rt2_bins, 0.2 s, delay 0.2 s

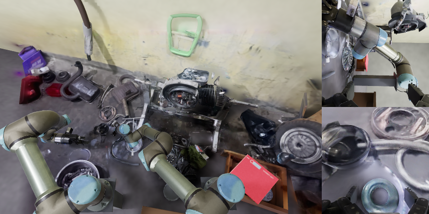R 578 372 13, 36 41 -84, 74 -67 0, 82. L 383 519 261, -9 -100 0, 1 0 100, 88. Camera -114 -8 1547, 52 -1 -85, -1 -100 0

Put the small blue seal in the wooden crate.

0 130 129 130 128 128 128 178 128 128 128 128 128 128 0
